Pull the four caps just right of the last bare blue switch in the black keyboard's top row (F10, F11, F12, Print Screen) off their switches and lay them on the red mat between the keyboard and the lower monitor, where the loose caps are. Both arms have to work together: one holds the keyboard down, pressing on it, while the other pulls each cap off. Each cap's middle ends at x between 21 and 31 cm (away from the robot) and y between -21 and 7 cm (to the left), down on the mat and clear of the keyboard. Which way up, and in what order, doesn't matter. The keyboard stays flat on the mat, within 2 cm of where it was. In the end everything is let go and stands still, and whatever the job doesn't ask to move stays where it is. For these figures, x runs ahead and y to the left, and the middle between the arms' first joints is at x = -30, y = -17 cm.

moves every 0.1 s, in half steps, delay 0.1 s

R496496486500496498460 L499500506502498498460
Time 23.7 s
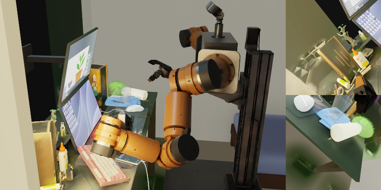C520 R518673832422561511486500401150e610666822 L455673570407534511511499599151e527658520

R492492473501492496460 L498498512505494495460
R485488454503486494460 L497498525509490491460e510496488
R477486439503482490460 L499498533510486488460e514496484
R467488420502476488463e496502486 L502504540514484484460
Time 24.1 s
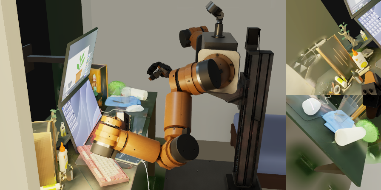C520 R514670822425566504496502400070e609667821 L455672575408540506503492600071e528659521

R458488403504470485464e488504486 L499502551519480479460
R450492392504468483500 L498502557521476479486
R443494383504466483500 L496504561521474479485e520526542
R441496383505466481500 L499506563523474477500e522526543
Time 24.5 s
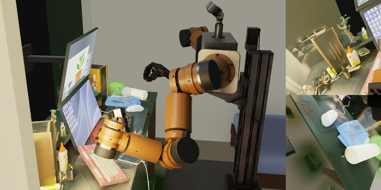C520 R503669798436576489522505403034e604668818 L454673587416555496481478596016e531664529

R439500383503464481500e436510493 L503510562523474477500
R439502383504464483500e426508494 L503512562523474477500
R437502384506464483500 L502512560523476477500
R437506386503466481500 L504514560523474477500
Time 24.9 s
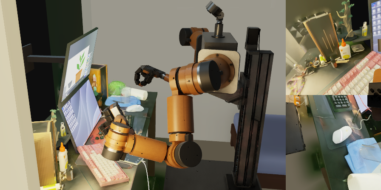C520 R490670772453585477549503413034e591669815 L454676601430571492458468585016e538670541

R437506386504466483500 L507516562521474475500
R437508386504464483500e416494479 L507516562521474475500
R437508386503464481500e408488479 L506516560523474477500e549512592
R437508386506464483500 L508518559523474477500e554506593
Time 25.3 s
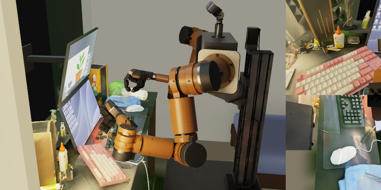C520 R478673750472591470568498427034e578669810 L455679612445583491437466570016e546673555

R437510386506466483500 L508518559523472477500
R437512386505466481500 L512522559523474477500
R437512386503466481500e400456466 L514522559523474475500
R439512385503466481500e394444466 L516522556523474475500e561486544
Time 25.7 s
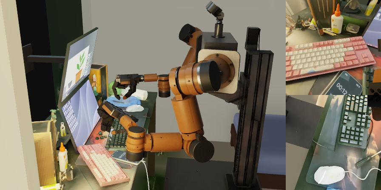C520 R463678720498595470586487451034e558662800 L457684626465594498416470546016e560672575

R439512385506466483500 L516522556523474477500e561482532
R444512391506468485500 L520524554521476477500
R452510400504470485500 L519520550519478479500
R459510411504474485500e441426442 L516518542518482481500e538494481
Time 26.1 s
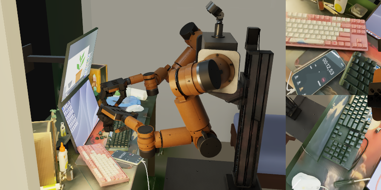C520 R451682696518595476594476474034e541649789 L460689638481598508405479523016e572668582

R467508424505478489500e457424437 L517518538514486484500e527496476
R471506439505482493500 L516514530510488486500
R479506450503486494500 L514510524510490488500
R487504463501490496500 L508508517507492493500e510498484
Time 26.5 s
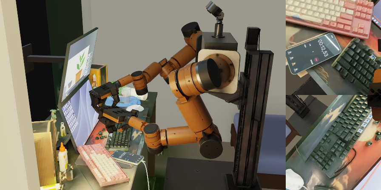C520 R445684682529594481594468488034e535635776 L463692644490598516401488511016e577667580

R490502475504494497500 L508506513505496495500e505502481
R493502491504496501500 L505502507
R490498503505498505500
R496500503
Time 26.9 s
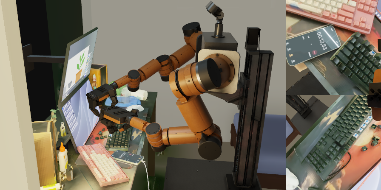C520 R444685678530594482594468490034e535628768 L464693646492598518401490509016e578667578

hold
hold
hold
R511512507 L499508520
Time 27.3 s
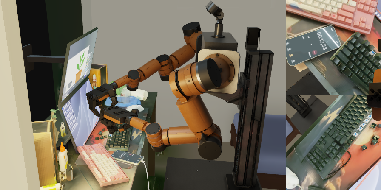C520 R444685678530594483594468490034e534629770 L464693646492598518401490509016e578667579

R522526511 L498516541
R530538514497500494500 L498522557e483500506
R529548522 L499530565e477502507
R525550523 L502534556
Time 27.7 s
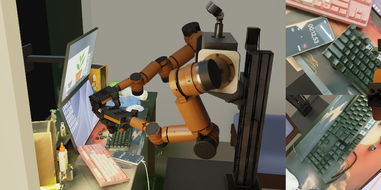C520 R449692682531594483594467490034e533634777 L463698656491598517401489509016e576666582

R524554525 L502536542
R515544520 L501528524
R510532513 L502518514
R505516507 L501508506
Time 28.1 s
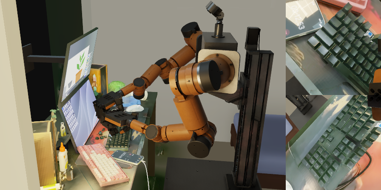C520 R453701686531594483594467490034e534638782 L463705662491598518401490509016e573666584

R500504502
hold
hold
hold
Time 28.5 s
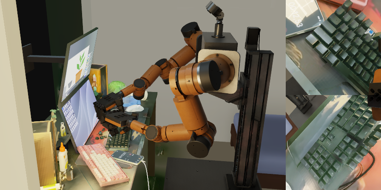C520 R453702686531594483594467490034e534639782 L464705663492598518401490509016e573666584

hold
L500502500
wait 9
L500502500
hold
hold
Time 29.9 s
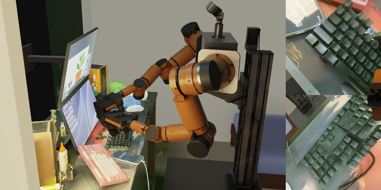C520 R453702686531594483594467490034e534639783 L464705663492598518401490509016e573666585

hold
R494498517499500504500
R491496534499500506500
R485500551501502506500 L500502500
R484500557501502506500
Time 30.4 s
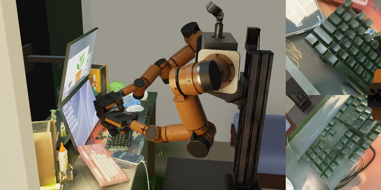C520 R451701692527595483595471490034e533640789 L464705663492598518401490509016e573666585

R483510551501500506500
R484520545
R490522528
R495520509
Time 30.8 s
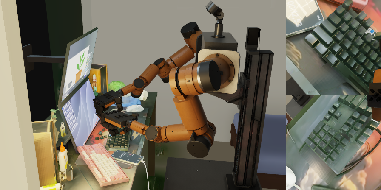C520 R449704701525595483596473490034e532641797 L464706663492598518401490509016e572666585

R500510502 L500502500
hold
hold
hold
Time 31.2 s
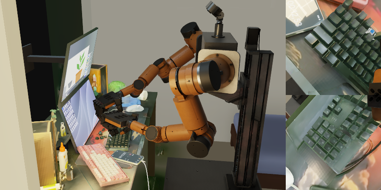C520 R448706701525595483596474490034e532642796 L464706663492598518401490509016e572666585

hold
R500502500
R500504500
R500506500 L500502500
R500504500
R500504500
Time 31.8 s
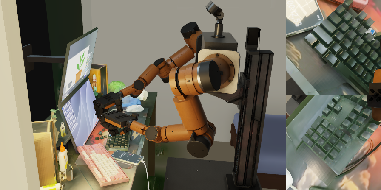C520 R448707701525595483596474490034e532642796 L463706663492598518401490509016e572666585

R500504500
R500504500
R500504500 L500502500
R500500500
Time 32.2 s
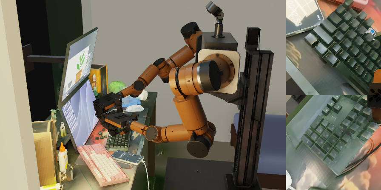C520 R448707701525595483596473490034e532641796 L463706663492598518401490509016e572666585

hold
R502500500
hold
hold
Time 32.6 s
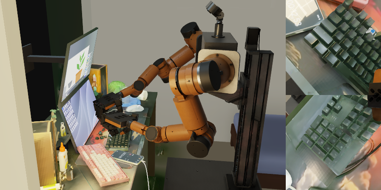C520 R449707701525595483596474490034e532642796 L463706663492598518401490509016e572666585

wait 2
R504498499499500496500
R506496499499500492500 L500502500
R510502501499500492500
R514508500499500492500
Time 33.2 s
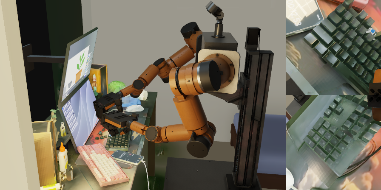C520 R450707701529594483595470490034e532642796 L463706663492598518401490509016e572666585

R510510501497500494488
R506508501498500498488
R505508505502500500491
R507506505502500500492
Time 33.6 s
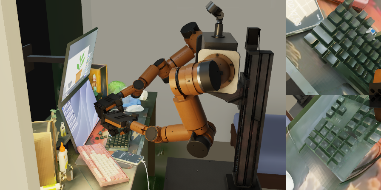C520 R452709702531593483594467490017e532643797 L463706663492598518401490509016e572666585

R505502503500500500491
R502502500500500500493
hold
R500500500 L500502500
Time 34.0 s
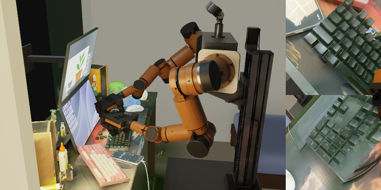C520 R452709702531594483594467490002e533643798 L464706663492598518401490509016e572666585

R500500500
R500500500
R502498500
hold
